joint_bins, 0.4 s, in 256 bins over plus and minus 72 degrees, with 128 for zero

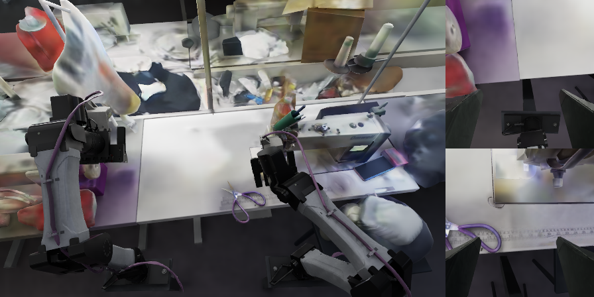R joints 31 65 57 -40 27 11, 282 -194 188, 74 -9 -66, 7 -98 21, 87. L joints 12 86 110 -86 6 9, 280 326 306, 48 0 -88, 2 -100 1, 87. Camera -89 -13 901, 56 -1 -83, -2 -100 -1

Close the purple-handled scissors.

128 140 132 117 112 119 255 128 128 128 128 128 128 255
